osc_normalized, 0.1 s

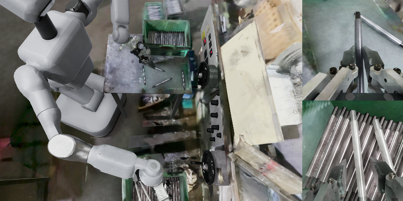R 751 -445 87, 36 -22 -91, -65 -76 -7, 37. L 427 237 61, 78 -7 -62, -3 -100 8, 12. Camera 639 -365 1113, -13 33 -94, 93 37 0

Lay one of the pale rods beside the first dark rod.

[0.000, 0.000, 0.000, 0.000, 0.000, 0.000, 0.18, -0.083, -0.066, 0.020, -0.010, -0.005, -0.150, 1.00]
